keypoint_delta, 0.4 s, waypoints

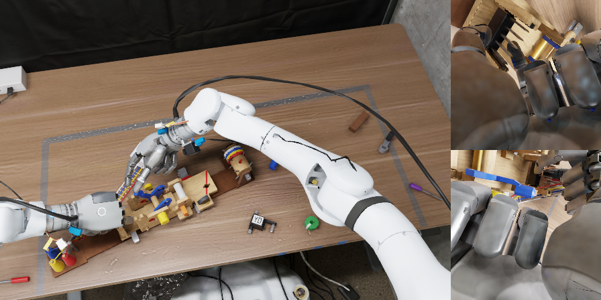R -216 959 403, -25 41 -88, 40 -78 -48, 78, tips -73 -118 233, -71 -211 234, -30 -145 134, -9 -147 131, 10 -153 122. L -277 1051 341, -4 94 33, 89 -12 44, 23, tips -60 152 223, -59 183 224, -30 153 127, -9 155 123, 10 161 115. Camera 1131, 0 88 47, 100 0 0

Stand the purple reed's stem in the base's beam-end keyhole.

R541480509498519519499520500t500499500i500500500m500500500r500500500 L501466504506500501501503493t500500500i500500500r500500500
